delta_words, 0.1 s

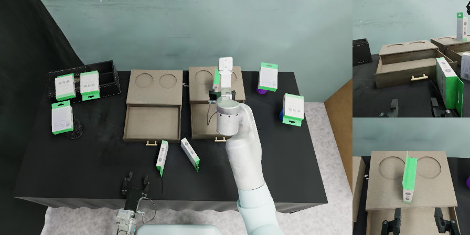R 154 732 462, 10 66 74, 99 -8 -6, 50. L -157 865 176, 16 1 99, 99 5 -16, 51. Camera 916, -2 90 44, 100 2 0

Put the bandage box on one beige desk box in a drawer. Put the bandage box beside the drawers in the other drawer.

R left 8 up 11 away 7 tipnear 3 cw 3 tipleft 1 close 1 L right 27 down 9 near 21 ccw 1 tipright 2 close 1
